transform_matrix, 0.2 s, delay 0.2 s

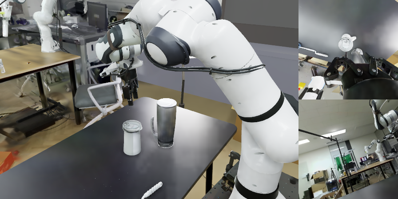R 617 -89 246, -12 -7 -99, 49 -87 0, 70. Camera -163 629 757, 62 -66 -43, -73 -69 0
matrix: 0.865 0.485 -0.125 0.617 0.480 -0.874 -0.071 -0.089 -0.144 0.002 -0.990 0.246; gripper: 0.070

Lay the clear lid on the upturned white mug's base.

matrix: 0.859 0.490 -0.149 0.615 0.483 -0.872 -0.082 -0.087 -0.170 -0.001 -0.985 0.254; gripper: 0.088
